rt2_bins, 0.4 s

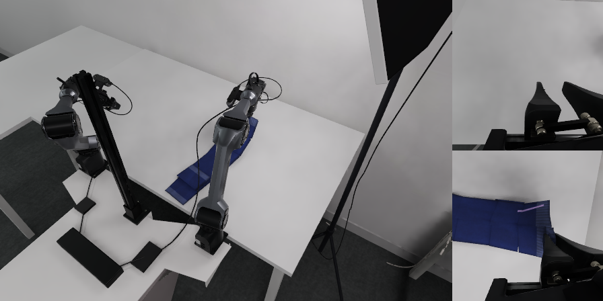R 494 -125 130, 25 28 -92, 95 10 29, 12. L 203 359 160, 63 0 -77, 1 -100 1, 41. Camera -423 -622 1002, 58 37 -73, 55 -83 1

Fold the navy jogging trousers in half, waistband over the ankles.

0 128 127 129 129 128 127 255 128 128 128 128 128 128 149
